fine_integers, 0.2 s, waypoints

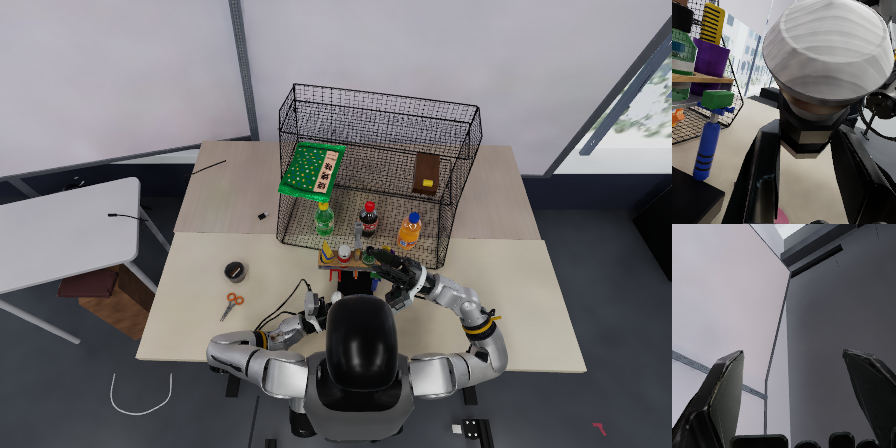R 212 -40 348, 26 88 39, -84 1 55, 60. L 193 2 140, 28 -92 27, -94 -20 29, 27. Camera -150 38 1027, 55 1 -83, 0 -100 -1
21160,-3958,34836,-4290,12828,16655,5975,19340,204,13977,12578,-6594,13210,2676

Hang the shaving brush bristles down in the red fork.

20747,-2348,30744,-7548,14298,14321,5978,19245,83,14763,12274,-6682,13383,0
